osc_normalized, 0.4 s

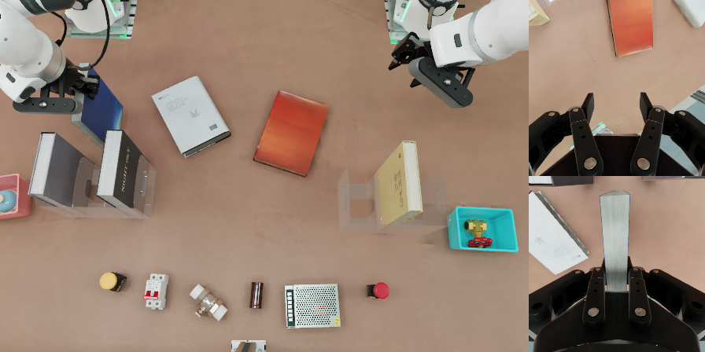R 407 -396 233, -18 0 -98, 1 -100 0, 25. L 403 324 335, -25 -30 -92, -43 -82 39, 60. Camera 868 37 1045, -31 -1 -95, -2 100 0

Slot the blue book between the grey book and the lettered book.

[0.162, 0.001, -0.007, 0.005, -0.011, 0.007, 1.00, 0.000, 0.000, 0.000, 0.000, 0.000, 0.000, -0.36]
